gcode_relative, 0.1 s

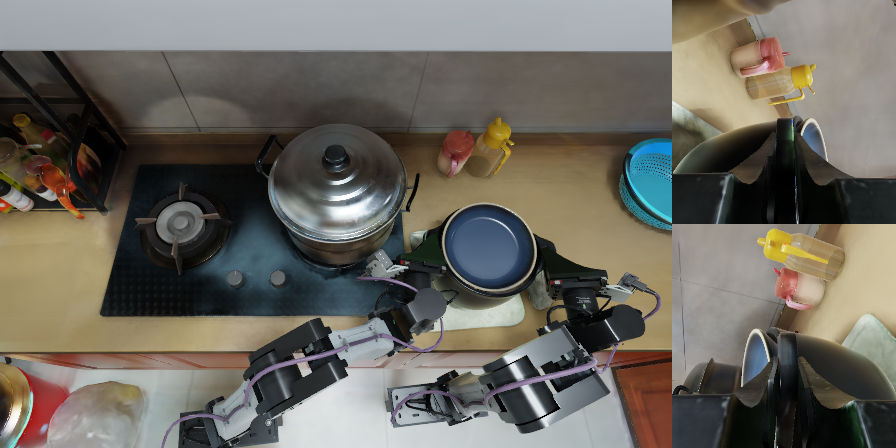R 257 -490 172, 98 -17 -6, -11 -32 -94, 14. L 317 -242 168, 99 -15 -1, -3 -29 96, 13. Camera 6 1 938, 44 -5 -90, -11 -99 1

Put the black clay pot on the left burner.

T1 G91 G1 X0.0 Y0.0 Z0.0 A-0.1 B-0.3 C0.0 S0.0
T2 G91 G1 X0.0 Y-0.2 Z-0.4 A0.0 B0.0 C0.0 S0.0
